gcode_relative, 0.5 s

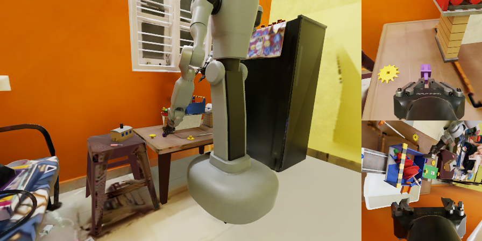R 455 -103 441, 2 69 -72, -16 71 68, 78. L 273 321 25, 70 -10 -70, -17 -99 -2, 10. Camera -814 885 450, 81 -53 -25, -54 -84 1

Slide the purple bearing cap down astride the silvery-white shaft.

T1 G91 G1 X-0.1 Y0.4 Z0.4 A0.0 B0.0 C0.0 S79.6
T2 G91 G1 X-0.6 Y0.8 Z11.7 A0.0 B0.0 C0.0 S0.0
